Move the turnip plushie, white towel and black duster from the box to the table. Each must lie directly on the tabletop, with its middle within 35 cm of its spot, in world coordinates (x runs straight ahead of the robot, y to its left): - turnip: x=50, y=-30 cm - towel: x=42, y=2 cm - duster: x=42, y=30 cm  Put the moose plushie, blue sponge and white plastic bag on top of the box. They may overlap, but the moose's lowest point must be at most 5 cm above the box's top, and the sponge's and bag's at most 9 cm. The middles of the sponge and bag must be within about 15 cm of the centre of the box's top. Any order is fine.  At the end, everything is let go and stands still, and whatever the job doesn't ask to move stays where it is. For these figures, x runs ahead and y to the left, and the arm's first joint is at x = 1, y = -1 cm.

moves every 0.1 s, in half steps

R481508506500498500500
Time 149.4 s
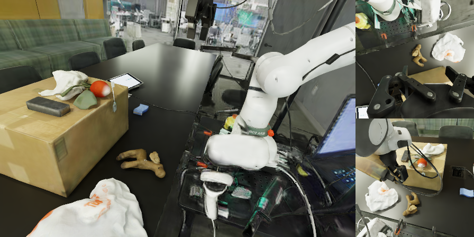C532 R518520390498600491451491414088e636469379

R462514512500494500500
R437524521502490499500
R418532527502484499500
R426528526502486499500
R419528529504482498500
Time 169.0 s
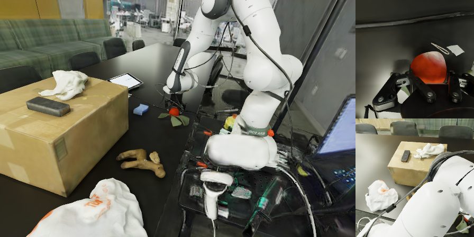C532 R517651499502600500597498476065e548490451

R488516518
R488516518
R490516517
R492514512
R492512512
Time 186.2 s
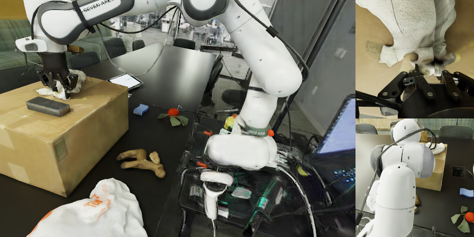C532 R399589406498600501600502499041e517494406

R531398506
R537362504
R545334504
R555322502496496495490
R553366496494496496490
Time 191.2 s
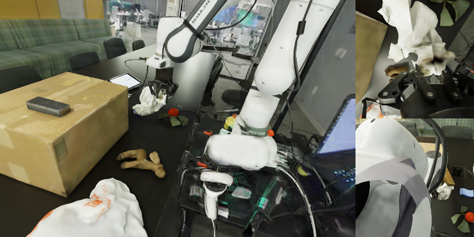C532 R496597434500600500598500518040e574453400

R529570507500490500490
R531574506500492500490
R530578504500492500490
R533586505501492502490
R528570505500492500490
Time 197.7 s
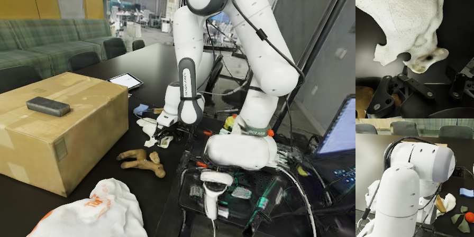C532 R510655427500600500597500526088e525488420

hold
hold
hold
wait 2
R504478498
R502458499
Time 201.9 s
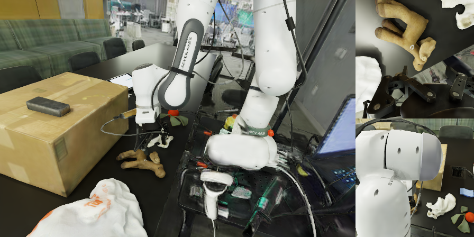C532 R496630387521597491573491568088e541468407

R495504498
R496502500
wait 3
R504524500501502506500
R511546500499504512500
R521574497498506516500
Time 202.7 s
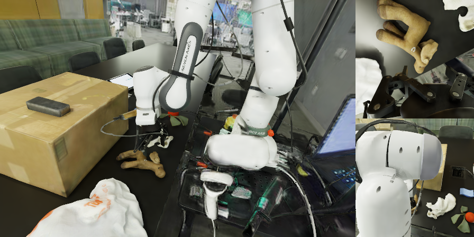C532 R496633387517598491573493568088e538470408

R528586494496506517500
R529578492497506514500
R521568489498504510500
R513554490501504506500
R505544491500504504500
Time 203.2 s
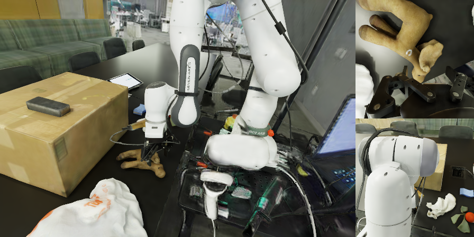C532 R500647387511599490573499568088e528479407

R499536494
R496526495
R494522496
R496518495
R496518495
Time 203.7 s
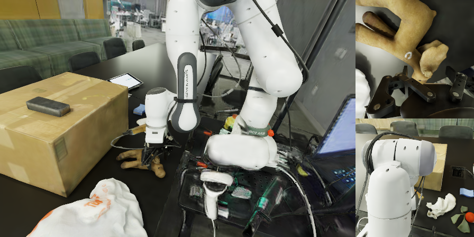C532 R501652386511599490573499568088e524484406

R498520495
R498520495
R498516495
R497510497
R497506497
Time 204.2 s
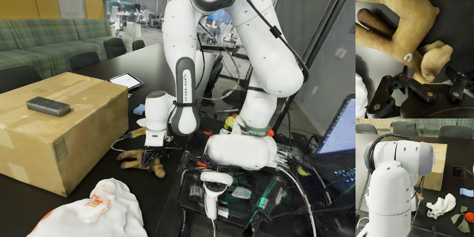C532 R501655386511599490573499568088e522486406

R495502498
R497500497
R497498497
R497498497
R497498497
R497498497
R497498497
R498498496
hold
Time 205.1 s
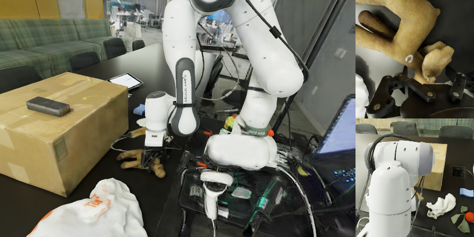C532 R500655385510599490574500567088e522487405

hold
hold
hold
hold
R503498501500502500460
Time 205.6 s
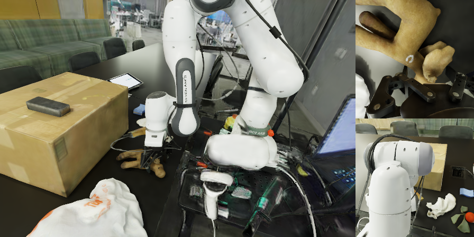C532 R500655385509599490575500567087e521487405

R503498501500500500460
R503498501500500500460
R503498501500500500460
R504498500500500500460
R504498500500500500460
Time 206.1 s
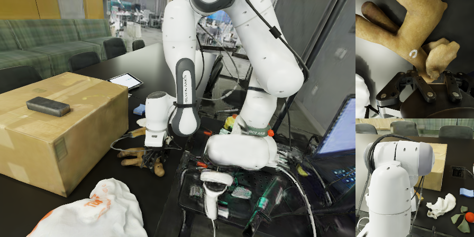C532 R500655385509599490575500567050e521487405

R503498501500500500460
R502498499500500500460
R501498497500500500460
R501498497500500500460
R502498499500500500460
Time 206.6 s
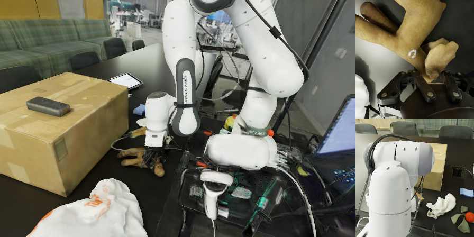C532 R500655385509599490575500566046e522486405

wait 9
R500478500
R500460500
R500428500
R500400500
R503366503
R506342508501502497490
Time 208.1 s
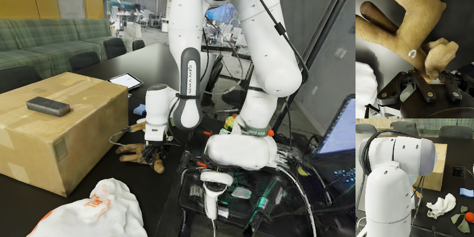C532 R499645383508599488575502567046e530478406

R509324516503506497490
R514314522505508498490
R518360527505504498490
R522364530508500499490
R525362526505500498490
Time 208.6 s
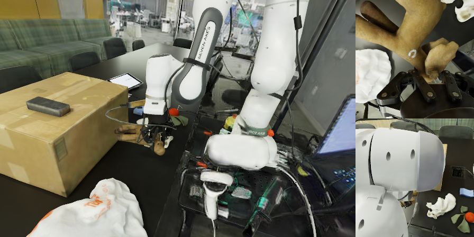C532 R498619383508599487579502562046e555460404

R518344521505502498490
R512326523506502499490e708462297
R499316529509502500490
R495360519508498503490
R486360513503500503490
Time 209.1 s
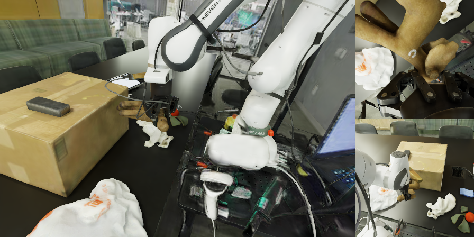C532 R499593388509599491582498558045e582453379

R469368518496500502490
R449360529494504501490
R431380537492504501490
R426406546493502499490e473492534
R426430550492500497490e451488552
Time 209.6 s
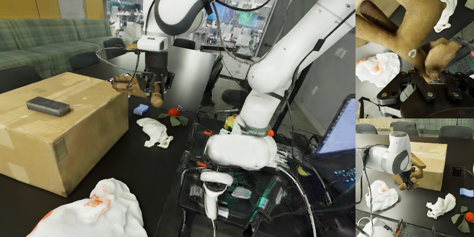C532 R491574394505600493584500555045e591454373

R443456534491500495490
R436474533489502494490
R428486536490504493490
R419488544490504493490
R428490534490504493490
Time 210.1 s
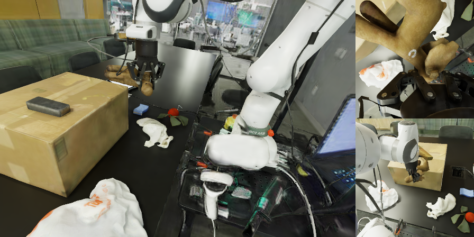C532 R481569404505600493585499553045e583453381

R424498536489504494490
R420504537489504496490
R413506545489504496490
R423506534490502498490
R418510536490502498490
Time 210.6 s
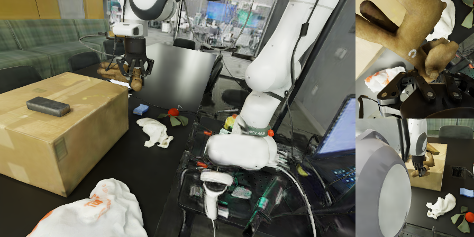C532 R469570413506599492587498550045e571453395

R413512540490502498490
R407514547491504500490
R419510540491504500490
R418514542491504500490
R416516548491504500490
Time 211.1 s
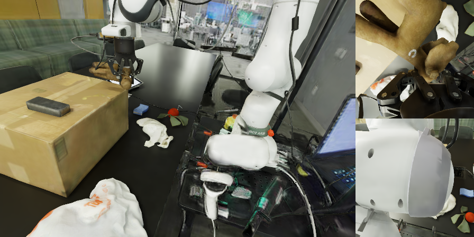C532 R458573421506599492588499548045e561457407

R411518552493504499490
R428514540492502497490
R429520538492502497490
R431522537492502497490
R433520536492502497490
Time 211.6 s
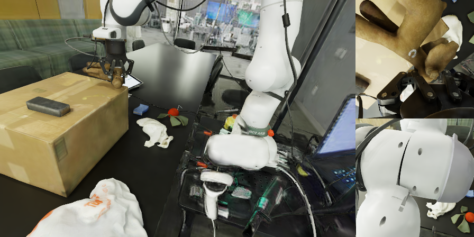C532 R446578430505599491589500547045e551464419

R441524530492502497490
R452526525494500496490
R461524520494500496490
R469520514496500495490
R474510511496500495490
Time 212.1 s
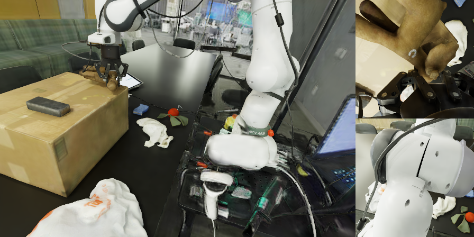C532 R439584435505599490589500546045e545470425

R482506508496500495490
R487506506
R491508504
R493510503
R493510503
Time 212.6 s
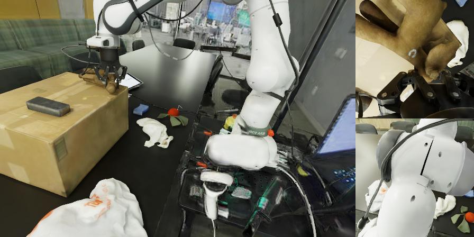C532 R438587435506599489589500546045e543473426

R491504504
R489500505
R489496505
R489494505
R489494505
R489494505
R489496505
R491496504
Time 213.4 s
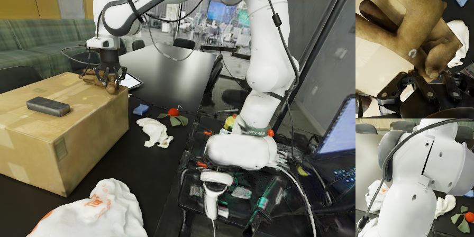C532 R438588435506599489589499546045e542473426

R493496503
R495496502
R495496502
R496496502
R496496502
R496496502
R496496502
R496496502
R496496502
R498496501
hold
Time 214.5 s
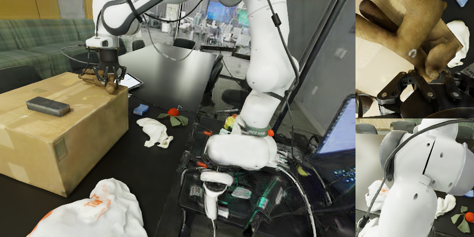C532 R437588436506599489589499546045e542474427

hold
hold
hold
hold
R499498498498500501526
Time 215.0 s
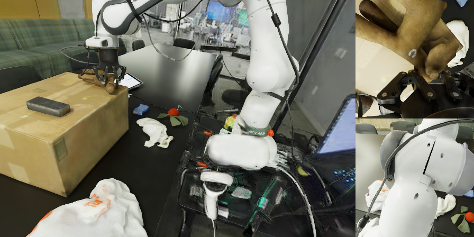C532 R437588436507599488589499546045e542474427

R499498498498500501526
R499498498498500501526
R501500497498500501519
R501500497498500501511
hold
